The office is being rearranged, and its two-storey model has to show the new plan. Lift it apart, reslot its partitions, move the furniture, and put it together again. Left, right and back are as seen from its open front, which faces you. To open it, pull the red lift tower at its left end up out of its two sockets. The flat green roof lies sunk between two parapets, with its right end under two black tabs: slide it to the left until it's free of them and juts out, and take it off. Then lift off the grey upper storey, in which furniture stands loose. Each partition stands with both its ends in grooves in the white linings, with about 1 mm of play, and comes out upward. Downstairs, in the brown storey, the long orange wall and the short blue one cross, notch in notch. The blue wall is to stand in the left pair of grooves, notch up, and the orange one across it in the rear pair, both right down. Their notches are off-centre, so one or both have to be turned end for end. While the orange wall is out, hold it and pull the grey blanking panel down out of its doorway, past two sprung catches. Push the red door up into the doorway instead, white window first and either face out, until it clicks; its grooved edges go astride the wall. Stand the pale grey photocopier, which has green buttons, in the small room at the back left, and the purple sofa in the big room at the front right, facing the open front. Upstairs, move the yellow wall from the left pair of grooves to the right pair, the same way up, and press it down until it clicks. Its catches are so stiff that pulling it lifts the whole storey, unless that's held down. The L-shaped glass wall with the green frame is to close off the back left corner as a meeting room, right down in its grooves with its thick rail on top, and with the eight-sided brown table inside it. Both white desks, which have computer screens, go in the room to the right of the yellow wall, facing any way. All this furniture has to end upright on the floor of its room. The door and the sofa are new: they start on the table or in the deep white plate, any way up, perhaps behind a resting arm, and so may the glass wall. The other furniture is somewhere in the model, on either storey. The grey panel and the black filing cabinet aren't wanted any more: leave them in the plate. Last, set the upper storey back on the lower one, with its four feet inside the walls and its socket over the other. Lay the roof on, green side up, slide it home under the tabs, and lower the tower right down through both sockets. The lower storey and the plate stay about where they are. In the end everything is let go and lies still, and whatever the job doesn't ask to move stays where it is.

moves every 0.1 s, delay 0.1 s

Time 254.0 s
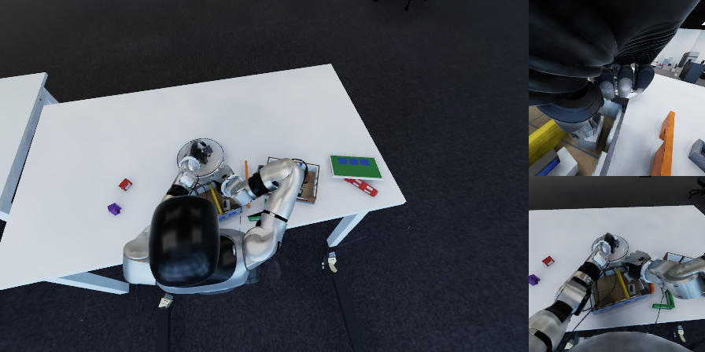C560 R459689349501600504564502423029e510633328 L439698395561564547445491583032e423672316

R512476499500507501510
R520482502502512501510
R528489505503516501506
R530491507505518501500
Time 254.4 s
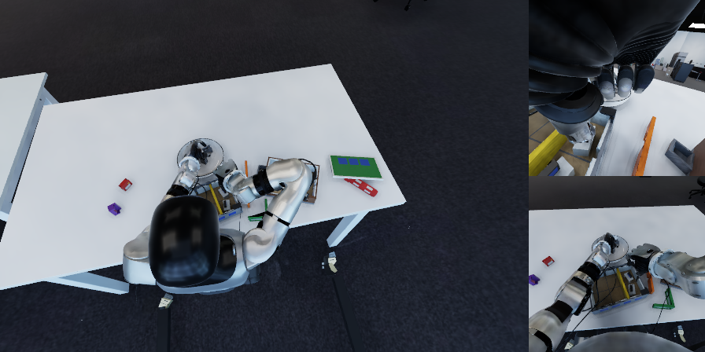C560 R465682349500600506554505416037e515629325 L439698395561564547445491583032e423672316

R532494508506519501500
R533497507506519500500
R534498508506519500500
R533498508506519501500
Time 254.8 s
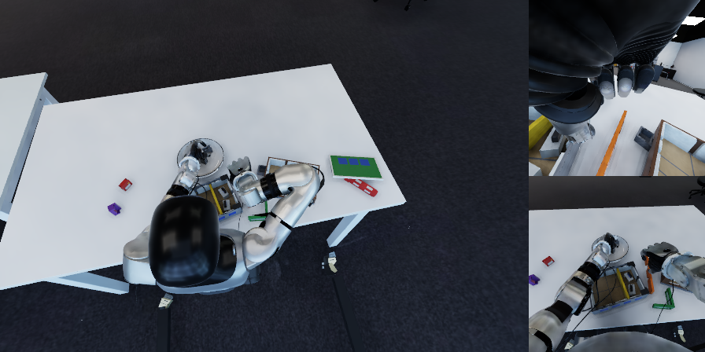C560 R475680352501599512536511407037e519631323 L439698395561564547445491583032e423672316

R532499508506519501500e510507495
R532500508506518501500e508506495
R532503507504518501500
R532504508505519501500
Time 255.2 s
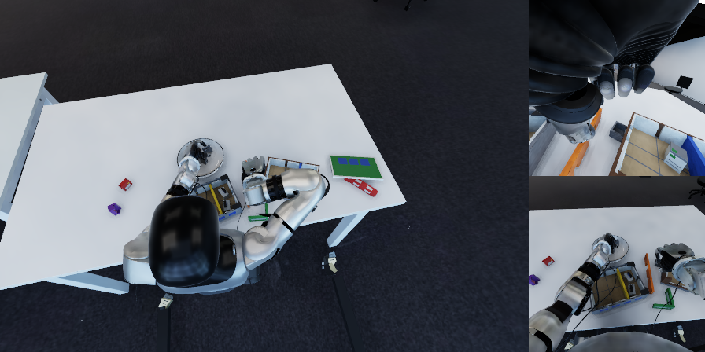C560 R486680355503598519515519403037e523634321 L439698395561564547445491583032e423672316

R530504508505518501500
R530503509506518501500e507510495
R531502510507518501500e507505494
R532507508505519502500
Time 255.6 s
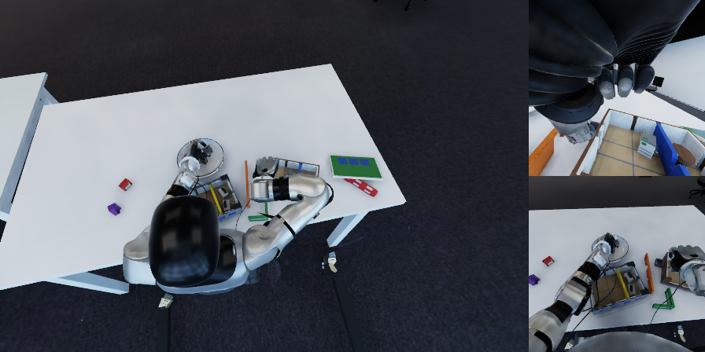C560 R496682358507596526494527404037e526640319 L439698395561564547445491583032e423672316

R532511506504519502500
R527509507504516502500
R521506506504513502500
R512503504502508501500e499494500
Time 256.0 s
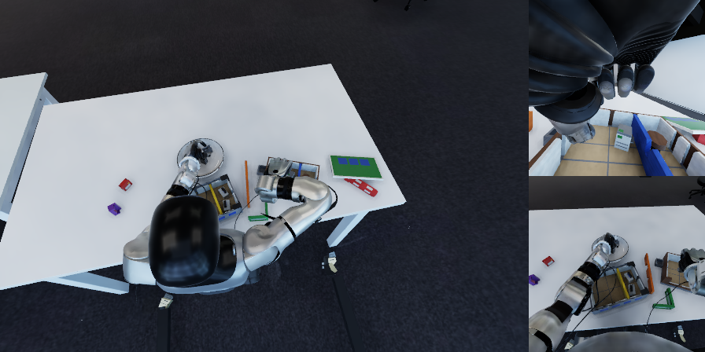C560 R507685361513595530473532409037e528642318 L439698395561564547445491583032e423672316

R509504503502507502500e498493501
R510507500500507501500
R512511499499507501500
R510507500500506501500
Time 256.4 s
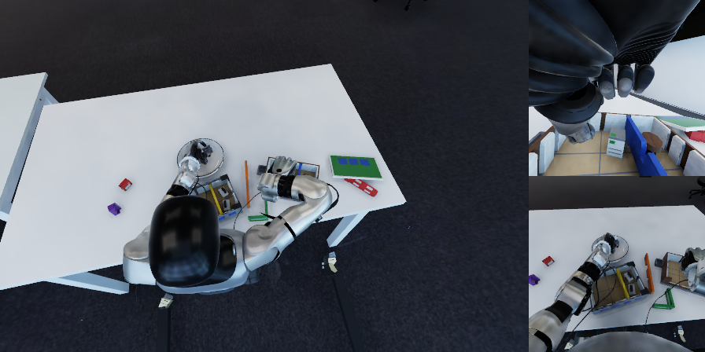C560 R510685363513594532467535412037e528641318 L439698395561564547445491583032e423672316

R509506500500505501500
R509505501501505501500
R509505501501505501500
R507504501501504500500e498496502
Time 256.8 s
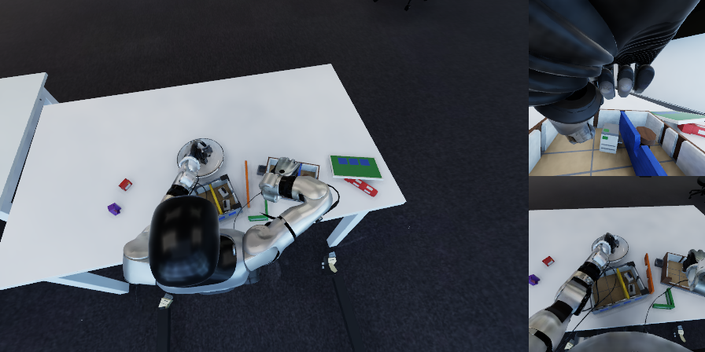C560 R513687363514594532461535415037e528642317 L439698395561564547445491583032e423672316

R505502501e498495502
R503503498
R502505497498502501500
R501503498
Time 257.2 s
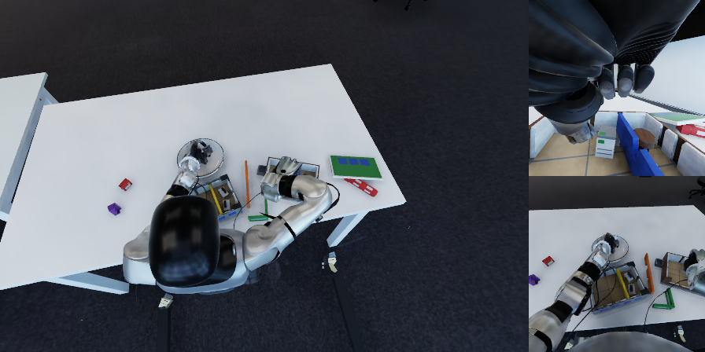C560 R514687364516593534460537416037e528641318 L439698394561564547445491583032e423672316

R501503498
R500502498
hold
hold
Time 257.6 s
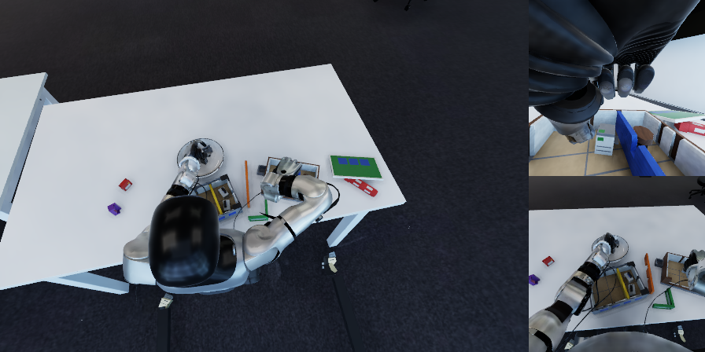C560 R514688363515593533459536416037e528641318 L439698394561564547445491583032e423672316

hold
hold
R506506501
R512511502
R515512504500501500500
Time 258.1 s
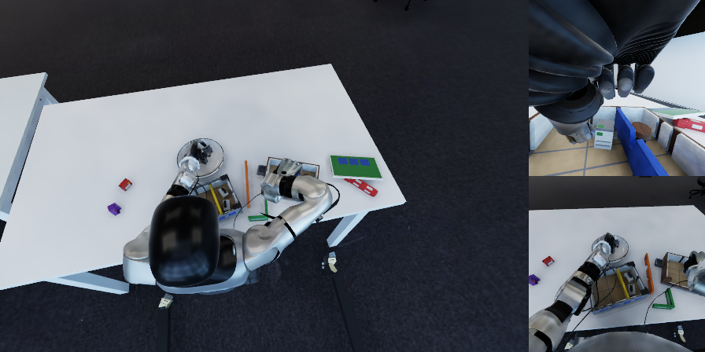C560 R516691363515594530458534416037e528642317 L439698394561564547445491583032e423672316

R509505505
R505506504
R504507502
R503508502
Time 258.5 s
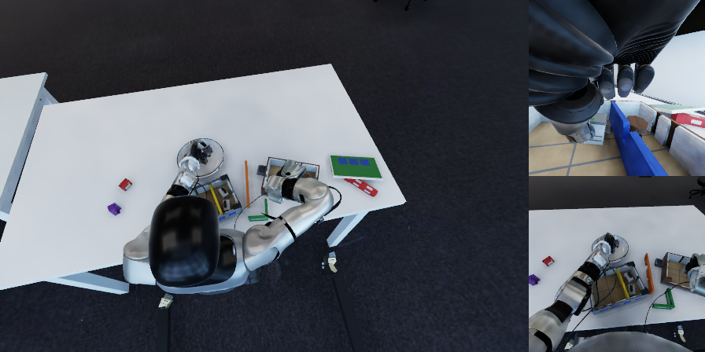C560 R518693363515594530457534416037e529643317 L439698394561564547445491583032e423672316

R502504502
R501504502
R501506501
R500507501
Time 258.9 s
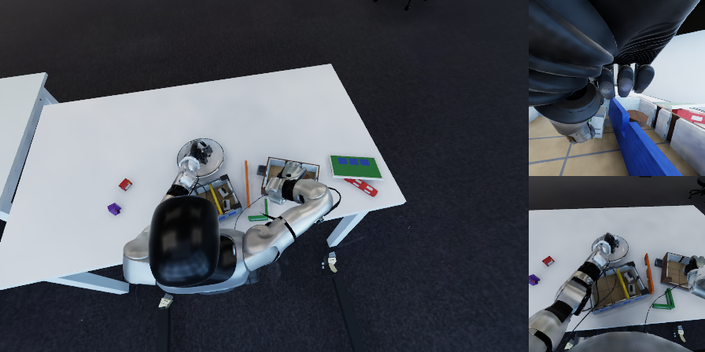C560 R519696363515594530457533416037e529644317 L439698394561564547445491583032e423672316

R500505502
R500501503502499499461
R501499502501499499461
R501499502501499499481
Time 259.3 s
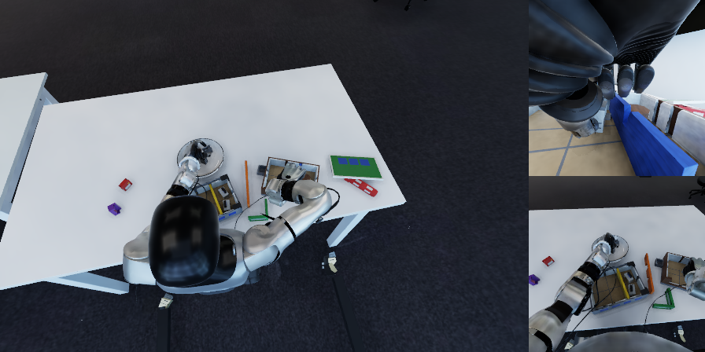C560 R519698363515594531457534416023e529645317 L439698394561564547445491583032e423672316

R501499501501500499481
R501498502501500499481
R500499501
hold
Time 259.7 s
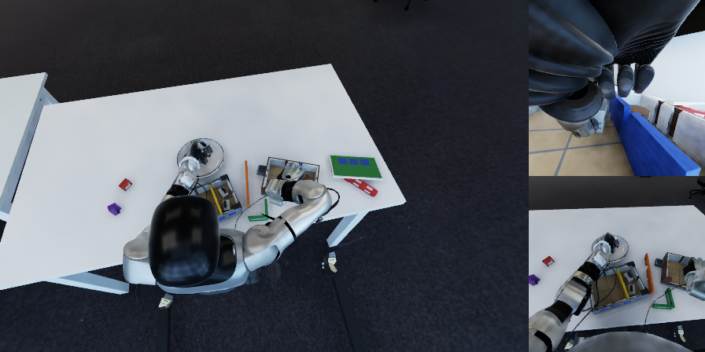C560 R519698364515594531457535417023e529645317 L439698394561564547445491583033e423672316

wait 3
R500487500 L500492500
R500476500 L500483500
R499468499 L500476500
R498469497 L500475500
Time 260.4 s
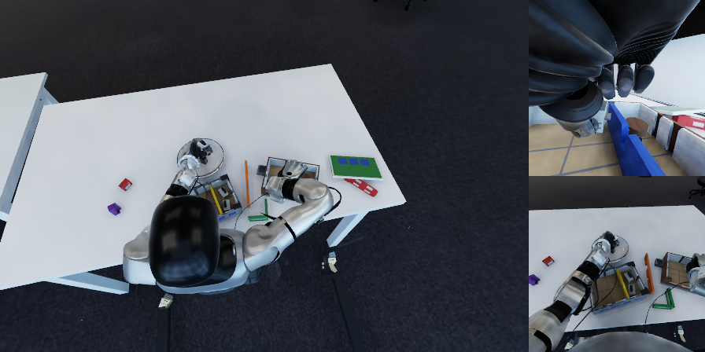C560 R519690365516593533457537418023e530642316 L440693395562563547446491583033e422671316

R497478498498494501490 L499475500
R496487499498489500490 L500473500
R495493502500484499490 L500473500
R493496503500483499490 L500473500
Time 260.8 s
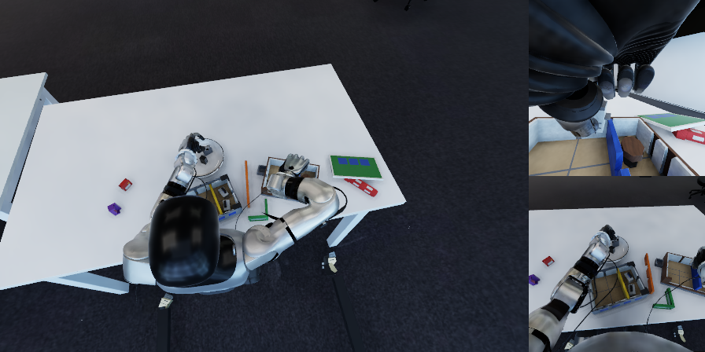C560 R519684365512594533464535414023e532637311 L440685394562563547446492584033e420670316

R492499503500482499490 L498482500
R491501503500481499490 L498491501
R491502503500480499490 L498497501
R491503504499478499490 L499498501
